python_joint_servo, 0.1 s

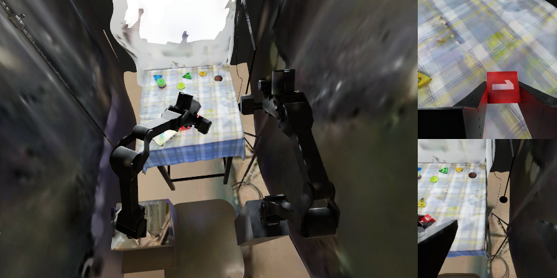R joints 1 70 74 -45 1 0, 350 -243 288, 75 1 -66, 2 -100 0, 86. L joints -27 118 77 -10 6 8, 453 -3 52, 51 -38 -77, -61 -80 0, 25. Camera -117 -20 872, 49 -3 -87, -9 -100 -1
right.servo_j([0.022, 1.223, 1.296, -0.793, 0.011, -0.001])
right.gripper.move(0.086)
left.servo_j([-0.477, 2.066, 1.342, -0.169, 0.109, 0.142])
left.gripper.move(0.025)

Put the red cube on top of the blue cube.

left.servo_j([-0.430, 1.968, 1.268, -0.190, 0.087, 0.113])
left.gripper.move(0.000)
